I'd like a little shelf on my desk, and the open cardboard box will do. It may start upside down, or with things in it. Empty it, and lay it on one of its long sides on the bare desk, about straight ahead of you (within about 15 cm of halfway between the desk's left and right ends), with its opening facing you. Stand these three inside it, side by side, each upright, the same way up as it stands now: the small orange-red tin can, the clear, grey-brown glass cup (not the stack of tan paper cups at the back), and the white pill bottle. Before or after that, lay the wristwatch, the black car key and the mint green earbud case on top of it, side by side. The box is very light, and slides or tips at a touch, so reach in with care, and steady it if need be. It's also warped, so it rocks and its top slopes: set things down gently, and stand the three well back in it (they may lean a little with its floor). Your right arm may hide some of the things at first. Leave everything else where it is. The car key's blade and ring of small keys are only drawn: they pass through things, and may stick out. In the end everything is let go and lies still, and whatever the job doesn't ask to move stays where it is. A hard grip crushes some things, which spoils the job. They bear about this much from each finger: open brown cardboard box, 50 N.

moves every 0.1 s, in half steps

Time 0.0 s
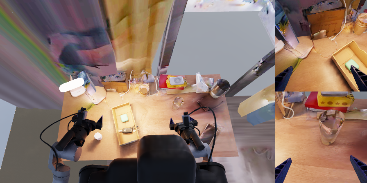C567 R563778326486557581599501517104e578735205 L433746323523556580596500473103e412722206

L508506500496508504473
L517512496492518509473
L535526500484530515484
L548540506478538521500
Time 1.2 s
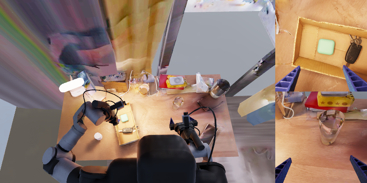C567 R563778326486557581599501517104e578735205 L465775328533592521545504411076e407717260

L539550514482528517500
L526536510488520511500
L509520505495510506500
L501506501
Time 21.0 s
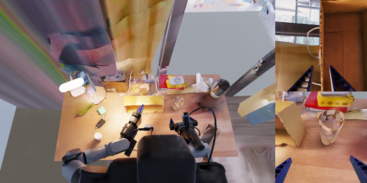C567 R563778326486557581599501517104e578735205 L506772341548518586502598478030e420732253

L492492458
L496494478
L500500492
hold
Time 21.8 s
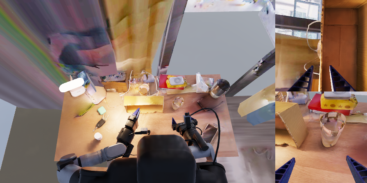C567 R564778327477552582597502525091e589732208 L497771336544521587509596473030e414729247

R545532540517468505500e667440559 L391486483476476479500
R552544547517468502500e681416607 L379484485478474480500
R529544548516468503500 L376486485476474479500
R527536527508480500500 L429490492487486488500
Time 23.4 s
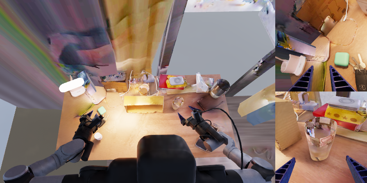C567 R574788341452538579585500552090e626709244 L429764329514552584564561452030e387683234

hold
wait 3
R493506510501490499500
R491512522501478499500
R490516534500484497500
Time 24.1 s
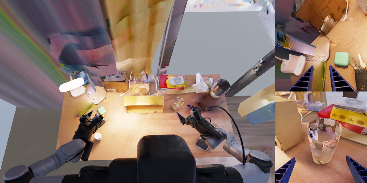C567 R572790344445537575581500559090e625708251 L429764329514552584564560452030e387683234

R485520538501492496500
R472520534
R476518535
R478516534500500500480
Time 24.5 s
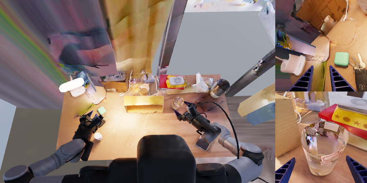C567 R566793351443537573579500561086e621712259 L429764329514552584564560452030e387683234

R480516531500500500480
R491510519499500499460
R499504507499500499460
R503500503500502500460
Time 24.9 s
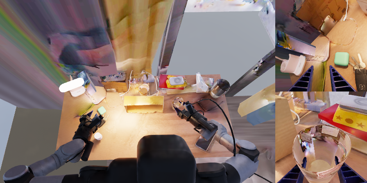C567 R564795354443538573579500561052e618713262 L429764329514552584564560452030e387683234

R503500500500502500460
R503480500500500500460
R503460500500500500460
R503452503
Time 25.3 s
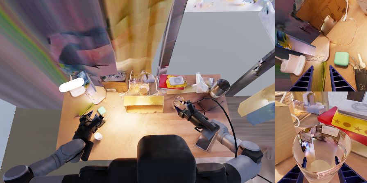C567 R564790354444538573579500561052e620711260 L429764329514552584564560452030e387683234

R499456501
R500474500
R501490501
hold
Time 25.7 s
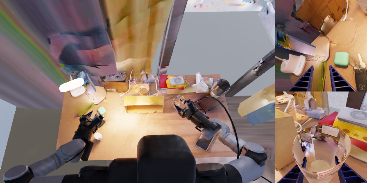C567 R564786354444538573579500561052e623708259 L429764329514552584564560452030e387683234

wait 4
R500484500
R500470500
R491436498
R486410495
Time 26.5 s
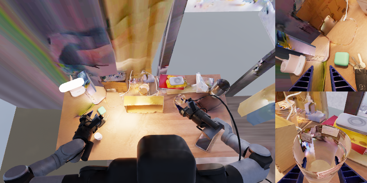C567 R564778354444539574580500560052e625705255 L429764329514552584564560452030e387683234

R467384492
R457376485503498500490
R441374479
R431378478
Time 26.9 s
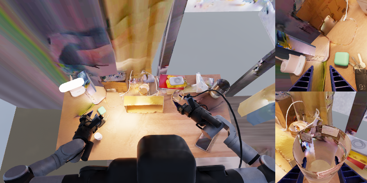C567 R555755350444539573579499561052e627706246 L429764329514552584564560452030e387683234

R415392472501498501490
R404402470e471550509
R388428463503496500490
R377444460504496498490
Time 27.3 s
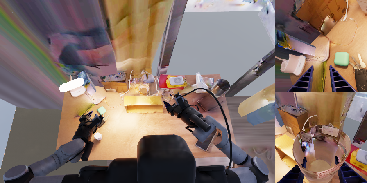C567 R535739344445540573579497561052e619717247 L429764329514552584564560452030e387683234

R370478456
R367500456501494501490
R376538456500494500490
R383558459e395568479
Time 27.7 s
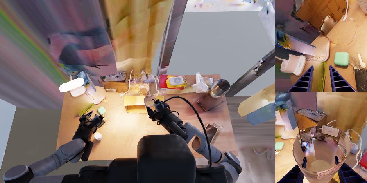C567 R510741337444538573578495562052e600733251 L429764329514552584564560452030e387683234

R399588463
R410602468496496499490
R429618474
R439622481
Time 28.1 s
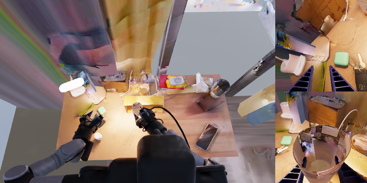C567 R493761332442539572577495564052e585741244 L429764329514552584564560452030e387683234

R455630484
R463632488499498499490
R478610491
R487586494
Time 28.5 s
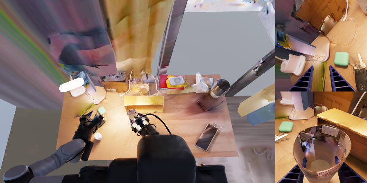C567 R487784330442539571576495565052e577743238 L429764329514552584564560452030e387683234

R493554499
R497536500
R497516500
R500504500
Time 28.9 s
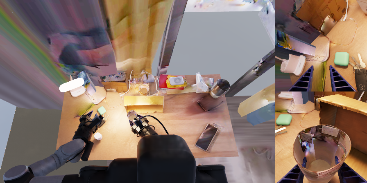C567 R486791329442540571576495565052e574744237 L429764329514552584564560452030e387683234

Re505500507
hold
hold
hold
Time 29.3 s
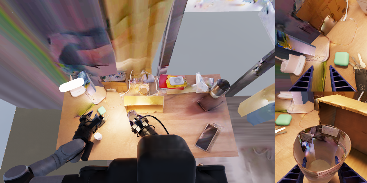C567 R486791330442540571576495564052e575744238 L429764329514552584564560452030e387683234

hold
hold
hold
R498500517
R496500534
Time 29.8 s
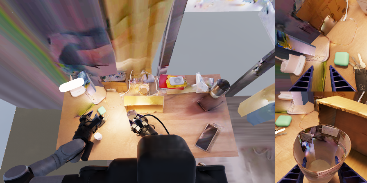C567 R486791332442540571576496565052e575744240 L429764329514552584564560452030e387683234

R499502543
R500502545501498499490
R501502547e504492552
R504504547
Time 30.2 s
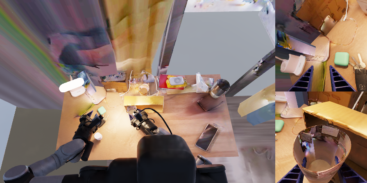C567 R485791341442540571576495565052e574743249 L429764329514552584564560452030e387683234

R501508544
R501508544
R501504538
R503506530
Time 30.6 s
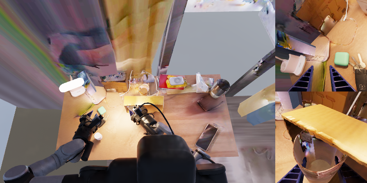C567 R485792348441540571575495565052e573741256 L429764329514552584564560452030e387683234

R502504515
R502504507e506494514
R501502501500500500518e508496512
R503504500501498499518
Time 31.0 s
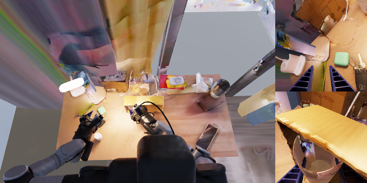C567 R485792350441539571575495565060e573740258 L429764329514552584564560452030e387683234

R503504500500500500515
R503504500
hold
hold
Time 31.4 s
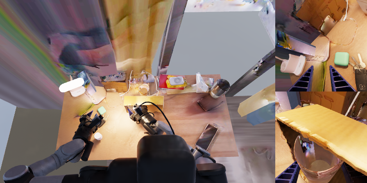C567 R485793350441539571575495565068e574740258 L429764329514552584564560452030e387683234

hold
hold
hold
R512494487
R523486472
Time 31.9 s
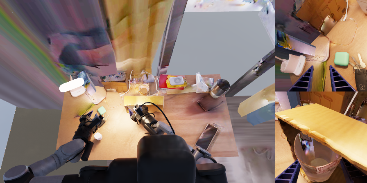C567 R487792348442539571576495565068e576741257 L429764329514552584564560452030e387683234

R533480457
R537474450
R541474445
R538472446
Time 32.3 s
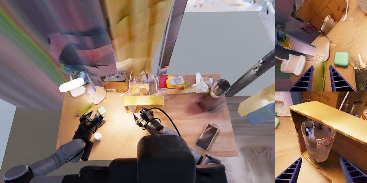C567 R496788338442540571576495565068e587740249 L429764329514552584564560452030e387683234

R547478442499498499523
R554484441497496497523
R571492427493496496513
R585494415491496495500
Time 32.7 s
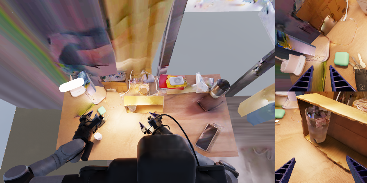C567 R509785325441544568574495567090e601734239 L429764329514552584564560452030e387683234

R592498410491496495500
R593496412491496495500
R595498413491496495500
R593500414491496495500
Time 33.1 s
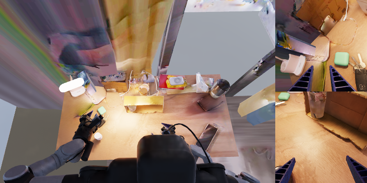C567 R529785306441550563572496569090e618720226 L429764329514552584564560452030e387683234

R597504413490496493500
R597504413490496493500
R595506416490496493500
R592510416490498493500
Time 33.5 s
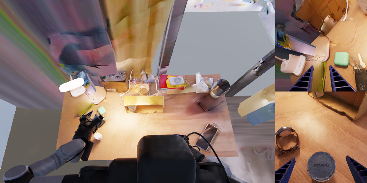C567 R548787288442557558570499572090e626702215 L429764329514552584564560452030e387683234

R570514437490498493500
R554520455490498493500
R527510482
R510504495
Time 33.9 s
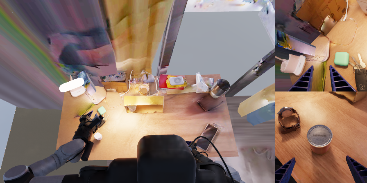C567 R557789280443562554569500573090e628694211 L429764329514552584564560452030e387683234

hold
hold
R485508511
R470516521
R466522526
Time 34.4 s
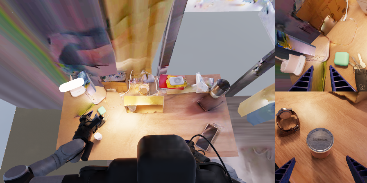C567 R554792283443562554569500572090e627698214 L429764329514552584564560452030e387683234

R470526524
R473528524
R473526524
R477524522500500500480
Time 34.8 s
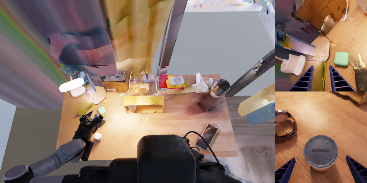C567 R548797288443562554569500572086e626705219 L429764329514552584564560452030e387683234

R478524521500500500480
R486514512500498500460
R493504505500498500460
R499502499500500500460
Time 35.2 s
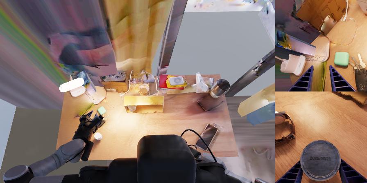C567 R546799290443562554569500573056e625709222 L429764329514552584564560452030e387683234

R500502500500500500460
R500482500500500500460
R501462499501500499460
R496450499
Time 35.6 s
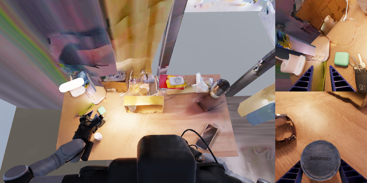C567 R547795290443562554569499573056e626706222 L429764329514552584564560452030e387683234

R496454502
R496472502
R497490503
hold
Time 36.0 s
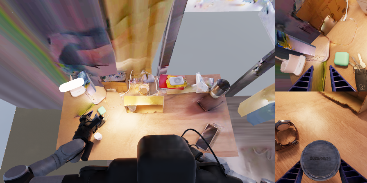C567 R546791290443562554569499573056e627704222 L429764329514552584564560452030e387683234

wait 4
R485484514499506501490
R470472527497512500490
R436472550497518500490
R417478568497522500490
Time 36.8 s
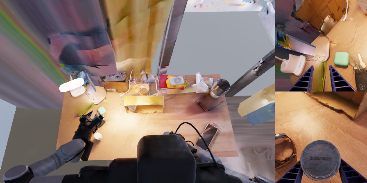C567 R539787298451564559577500564056e623712227 L429764329514552584564560452030e387683234

R404484577499522501490
R405494581497522500490
R405504581496522499490
R408510584497524497490
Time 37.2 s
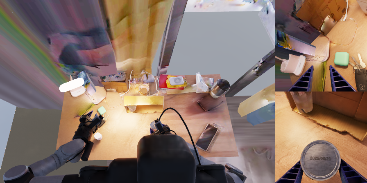C567 R520787315462566565587501550056e602733238 L429764329514552584564560452030e387683234

R415520580497522497490e362566546
R422526575497522497490e369544547
R451528558497518497490
R468526541497512497490
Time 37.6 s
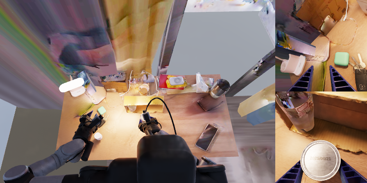C567 R506792328472568568593501537056e580742246 L429764329514552584564560452030e387683234

R488516522500506497490
R496504507
hold
hold
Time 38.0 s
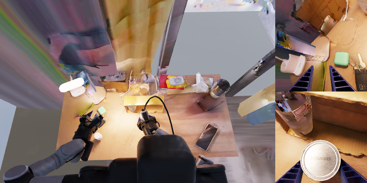C567 R506793330474568568593500536056e577743248 L429764329514552584564560452030e387683234

hold
R498504514
R497506533
R498504547
R498504547e501486552
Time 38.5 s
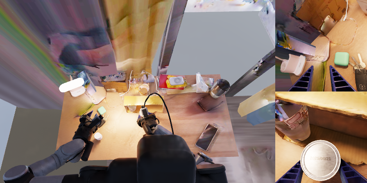C567 R505794337473568568593501536056e576742253 L429764329514552584564560452030e387683234

R500506545e503484556
R501506547500498497490
R500506545
R500504548
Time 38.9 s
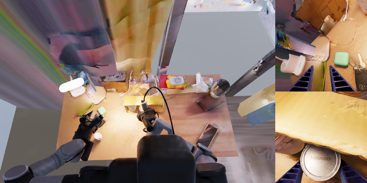C567 R505796346474569568593500536056e575739262 L429764329514552584564560452030e387683234

R498506538
R500506530e500486533
R499504516e507486528
R500502506
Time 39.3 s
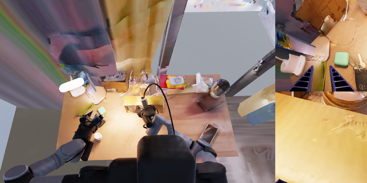C567 R505797351474569568593500536056e575737267 L429764329514552584564560452030e387683234

R499502499500498500514
R500502500500498500510
R501502499499500499507
hold
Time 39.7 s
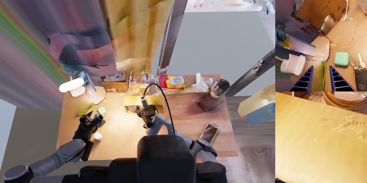C567 R505797351474569568593500536065e575737267 L429764329514552584564560452030e387683234

hold
hold
hold
R506492481501500499500 L500504482500492492540
